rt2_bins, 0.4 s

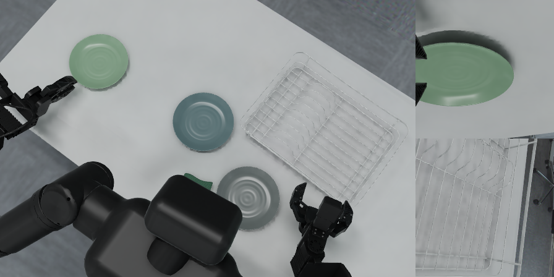R 368 -222 167, 79 13 -60, 16 -99 0, 108. L 243 569 75, 84 -7 -54, 52 -20 83, 25. Camera 26 -74 1433, 22 15 -96, 56 -83 0

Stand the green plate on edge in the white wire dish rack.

0 128 128 128 128 128 128 0 122 136 123 117 133 132 194
